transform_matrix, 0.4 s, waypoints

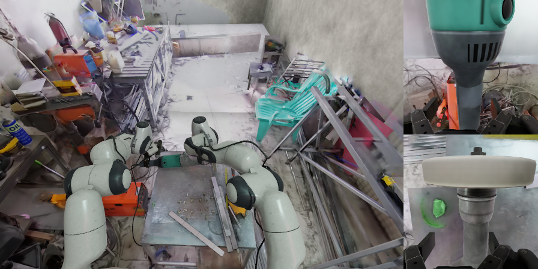R 728 5 81, 6 2 -100, -100 -5 -6, 81. L 721 349 38, 1 11 -99, -100 -2 -1, 82. Camera -75 -44 1107, 70 3 -71, 2 -100 -2
right matrix: 0.048 -0.997 0.057 0.728 -0.999 -0.047 0.016 0.005 -0.013 -0.057 -0.998 0.081; gripper: 0.081
left matrix: 0.024 -1.000 0.012 0.721 -0.993 -0.022 0.114 0.349 -0.113 -0.015 -0.993 0.038; gripper: 0.082

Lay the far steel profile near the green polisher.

right matrix: 0.317 -0.948 0.002 0.673 -0.948 -0.317 -0.011 -0.008 0.011 0.002 -1.000 0.126
left matrix: 0.022 -1.000 -0.007 0.714 -0.994 -0.022 0.108 0.347 -0.108 0.004 -0.994 0.106; gripper: 0.081
